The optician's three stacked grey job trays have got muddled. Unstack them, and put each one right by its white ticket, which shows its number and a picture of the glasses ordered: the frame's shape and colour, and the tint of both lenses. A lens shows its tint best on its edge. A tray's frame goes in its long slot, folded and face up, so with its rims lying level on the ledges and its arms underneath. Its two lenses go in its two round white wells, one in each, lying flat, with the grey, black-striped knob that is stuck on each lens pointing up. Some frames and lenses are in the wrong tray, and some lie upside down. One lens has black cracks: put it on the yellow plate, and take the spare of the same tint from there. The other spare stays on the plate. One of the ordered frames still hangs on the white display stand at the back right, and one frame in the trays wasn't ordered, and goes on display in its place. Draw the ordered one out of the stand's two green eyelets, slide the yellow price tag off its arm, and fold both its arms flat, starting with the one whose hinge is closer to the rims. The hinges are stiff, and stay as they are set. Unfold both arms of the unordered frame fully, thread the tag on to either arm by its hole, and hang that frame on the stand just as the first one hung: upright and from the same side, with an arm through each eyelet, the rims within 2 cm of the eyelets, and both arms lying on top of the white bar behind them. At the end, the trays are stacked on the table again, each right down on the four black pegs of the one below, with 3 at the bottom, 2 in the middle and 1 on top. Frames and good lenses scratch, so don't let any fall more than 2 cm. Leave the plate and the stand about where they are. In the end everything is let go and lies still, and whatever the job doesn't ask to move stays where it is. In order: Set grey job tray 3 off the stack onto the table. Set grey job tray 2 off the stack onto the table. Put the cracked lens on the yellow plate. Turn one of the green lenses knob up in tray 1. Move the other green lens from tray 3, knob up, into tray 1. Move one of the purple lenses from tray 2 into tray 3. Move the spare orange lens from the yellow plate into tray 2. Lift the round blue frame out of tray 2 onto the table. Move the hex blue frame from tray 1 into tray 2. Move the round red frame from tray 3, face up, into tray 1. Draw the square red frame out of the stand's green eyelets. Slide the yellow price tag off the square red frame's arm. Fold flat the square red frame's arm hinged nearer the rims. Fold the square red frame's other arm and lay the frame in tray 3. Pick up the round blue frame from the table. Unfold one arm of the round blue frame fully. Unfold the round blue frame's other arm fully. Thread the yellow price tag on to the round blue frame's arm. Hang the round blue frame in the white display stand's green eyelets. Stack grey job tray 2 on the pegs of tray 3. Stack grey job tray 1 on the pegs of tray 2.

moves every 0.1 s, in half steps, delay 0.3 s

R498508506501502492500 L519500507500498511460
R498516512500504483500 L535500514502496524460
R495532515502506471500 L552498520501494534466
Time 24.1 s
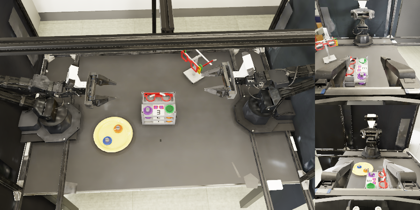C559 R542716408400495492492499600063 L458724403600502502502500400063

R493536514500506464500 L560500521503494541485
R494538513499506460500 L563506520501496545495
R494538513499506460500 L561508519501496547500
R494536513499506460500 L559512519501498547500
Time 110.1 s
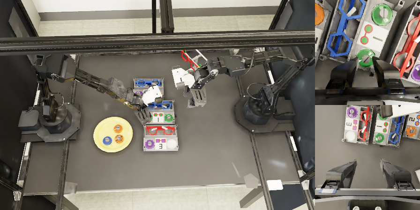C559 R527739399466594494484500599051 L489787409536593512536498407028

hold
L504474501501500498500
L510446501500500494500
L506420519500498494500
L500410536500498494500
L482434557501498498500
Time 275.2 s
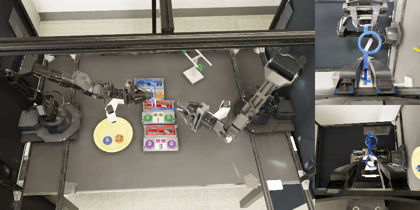C559 R518725388420498559496600498039 L495724397600502491498600500007

R502514530509456499500
R481514519510464497500
R462514512508474496500
R449516506506484496500
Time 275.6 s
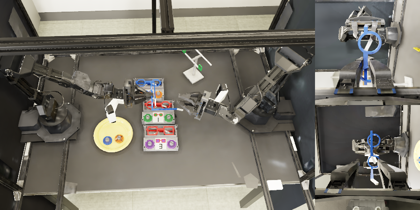C559 R519724395407494535493600499039 L495724397600502491498600500007

R449514506504492495500
R453510501
R462508499
R468508500
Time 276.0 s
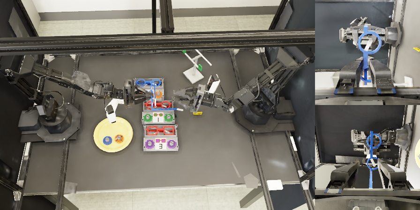C559 R513724399403493522494600502039 L495724397600502491498600500007

R472506501
R475508500
R477508500
R479508499
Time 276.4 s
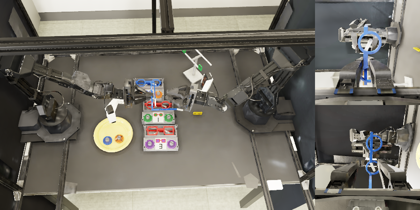C559 R507724400402494521494600503039 L495724397600502491498600500007

R484508499
R486508497
R484508499
R487508500
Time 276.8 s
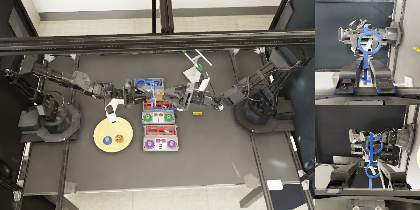C559 R504724400402494521494600503039 L495724397600502491498600500007

R492508497
R495508496
R495506496
R495510496
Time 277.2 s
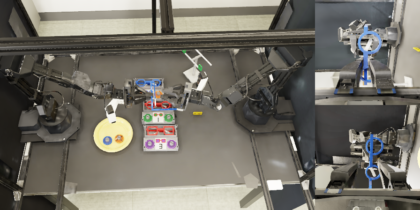C559 R502724401402494521494600503039 L495724397600503491498600500007

R495508496
R497506497
R499504497
hold
hold
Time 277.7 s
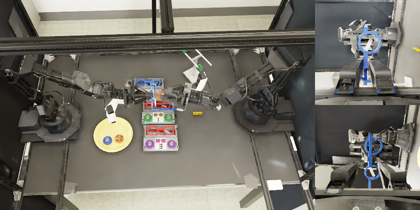C559 R502724401402494521495600503039 L495724397600502491498600500007

hold
R493500502498502499491
R485500505500502500491
R480500508500504500494
R482498509
R484498509
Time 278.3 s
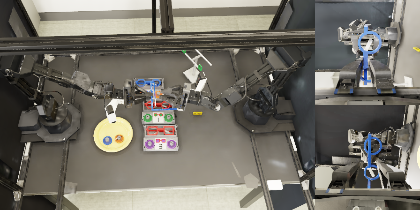C559 R501725400402495521495600502033 L495724397600503491497600500007

R487502508
R487500508
R486500510500504500500
R488500509
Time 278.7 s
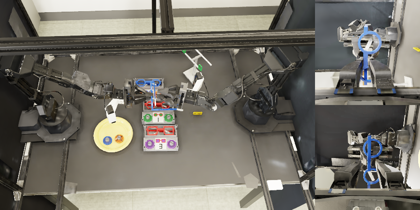C559 R498725401403494522495600502030 L495724397600503491497600500007

R492500506
R496498505
R500498506
R501498504
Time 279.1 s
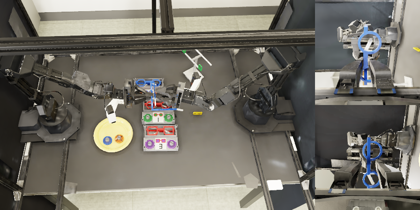C559 R496725402403495523495600502030 L495724397600503491497600500007

R501498504
R501498504
hold
hold
hold
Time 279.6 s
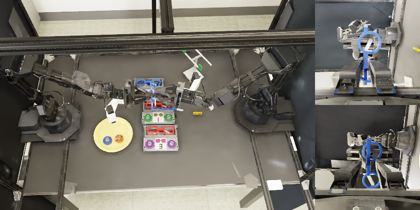C559 R496725402403494524495600502030 L495724397600503491497600500007

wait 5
R501498498500500500495
R501500498500500500495
R501500498500500500495
R500498500500500500495
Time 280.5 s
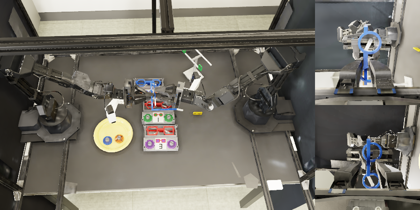C559 R496725403403495524495600502029 L495724397600503491497600500007

R500498500500500500495
R501498498500498500495
R500500500498498499495
R499500497498498499495
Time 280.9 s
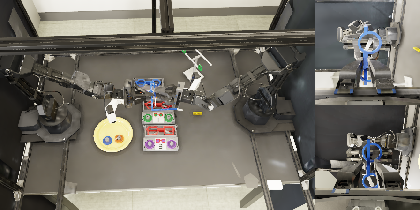C559 R496725403403495524495600502022 L495724397600503491497600500007

R500500500500500500495
R500498500499500502495
R499498502499500502495
R500500500499500502495
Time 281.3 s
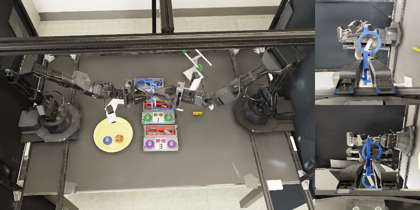C559 R496725402403495524495600502015 L495724397600503491497600500007

R501502503500500500495
R499502502500500500495
R499502502500502500495
R500502500500500500495
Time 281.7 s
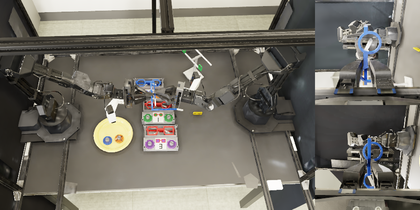C559 R496725402403494523495600502008 L495724397600502491498600500007

R501502503500500500495
R507500505500492500509
R514502507499482502500
R519502507500472500500
R520502505502468501500
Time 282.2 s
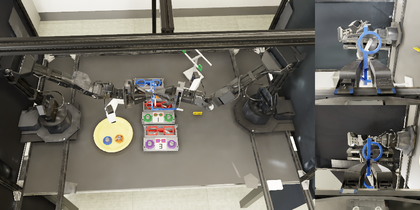C559 R496725402403494523494600502006 L495724397600502491498600500007

R520500505504468499500
R517502506504470499500
R517502506505472498500
R517500506506472500500
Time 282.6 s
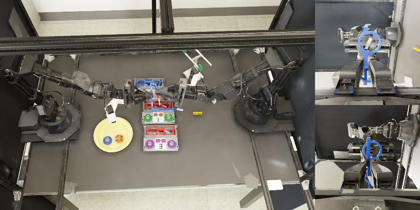C559 R498725403400493506493600499007 L495724397600502491498600500007

R513496505508470501500
R509488505508470503500
R509496505506470502500
R506504506504468499500
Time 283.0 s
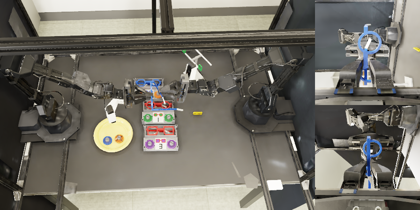C559 R500725403401493488493600499007 L495724397600502491498600500007

R509500512504466501500
R512500515506464502500
R515500524506464502500
R515500531506468502500
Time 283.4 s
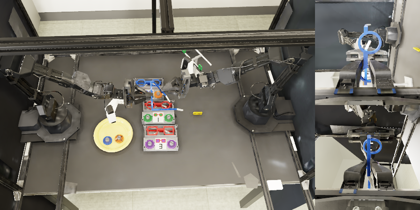C559 R502725405405494469494600499007 L495724397600502491498600500007

R511498529504476501500
R506498525502474501500
R500498523502472501500
R499500521502474501500
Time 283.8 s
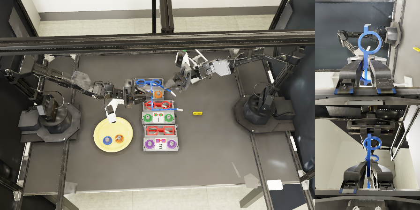C559 R505725408415494448493600501007 L495724397600503491497600500007

R497498520502470501500
R495498521502466501500
R494496517502476501500
R495498515502482501500
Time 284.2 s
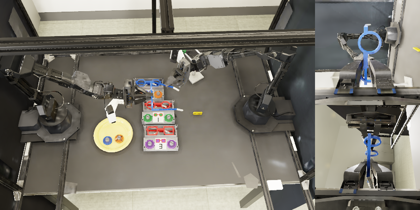C559 R506725410426496433493600501007 L495724397600503491497600500007

R495498515500482500500
R493498514500488500500
R492498510
R493496508
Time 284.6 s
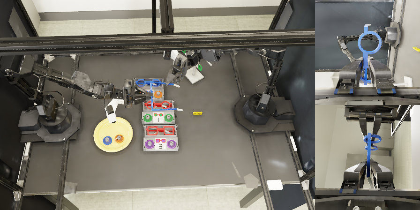C559 R506725412438497421493600501007 L495725397600503491497600500007

R493498508
R493498508
R494498506
R494498506
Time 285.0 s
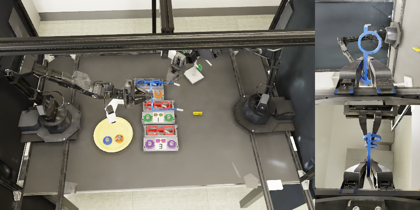C559 R506725413443497418494600501007 L495725397600503491497600500007

R496498505
R496496505
R497496503
hold
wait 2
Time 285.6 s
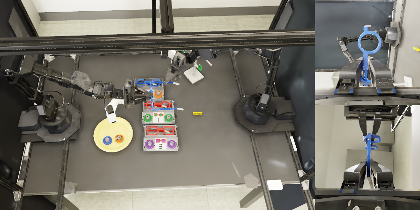C559 R506725413442497419494600501007 L495724397600503491497600500007

hold
R500498500499500502533
R500498500500500500533
R504502495500498500521
R503502491
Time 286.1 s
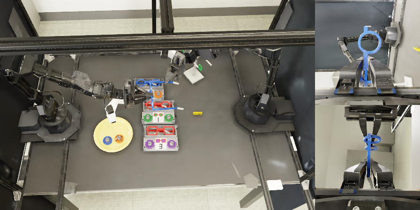C559 R505725414441497419493600501013 L495724397600502491498600500007

R503504491
R505502493
R502502494
R512496521
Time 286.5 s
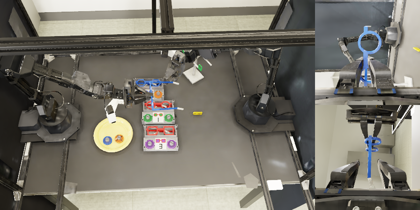C559 R505725415440496420493600501039 L495724397600502491498600500007

R520490552
R517490555
R520484564503508503500
R526478564503510503500
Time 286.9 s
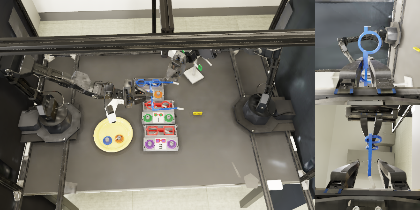C559 R506725415442496419493600501039 L495725397600503491497600500007

R522478552504508506500
R520486533506520506500
R521500512508530507500
R519506494513536511500 L496500501
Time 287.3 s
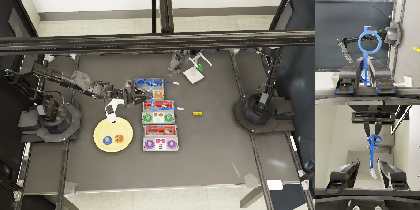C559 R510723426439496421492600501039 L495725397600503491497600500007

R517510487516538510500 L489502500
R517512489520538509500 L482508502500494500494
R518512490522538510500 L477518505501490498494
R520516490525536509500 L467526510499484496494
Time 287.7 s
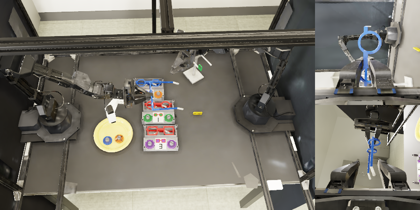C559 R513723428427498432488599510039 L494724397600502491498600500007

R520518492525536507500 L459536515499478496494
R520522492527534503500 L453546520499472496494
R520524492529532502500 L451554519499470496494
R522526493532530499500 L449554518501472496494
